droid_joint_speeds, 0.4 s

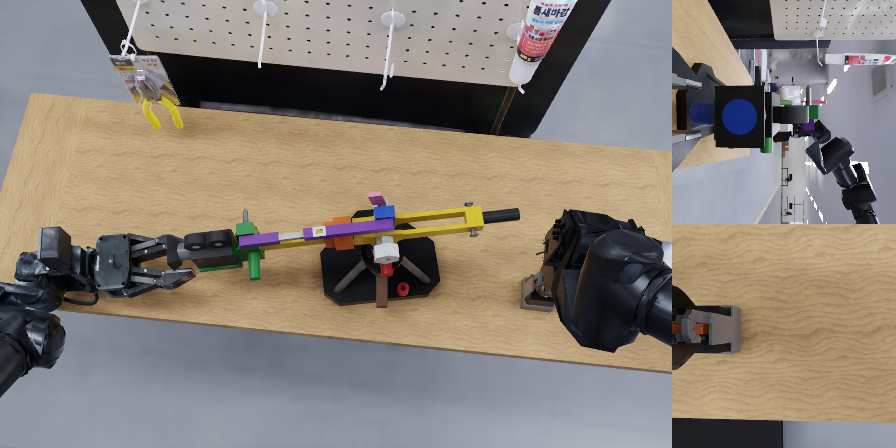R joints -95 -53 117 -104 158 -47 -52, 449 -290 192, 0 0 -100, -100 2 0, 8. L joints -29 50 -64 -58 73 -44 -76, 415 243 231, 18 -98 5, -98 -18 -1, 33. Camera 136 -7 1164, 36 4 -93, 11 -99 0

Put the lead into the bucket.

[0.04, 0.01, 0.00, 0.04, 0.00, 0.03, 0.03, 1.00, 0.00, 0.00, 0.00, 0.00, 0.00, 0.00, 0.00, 0.69]
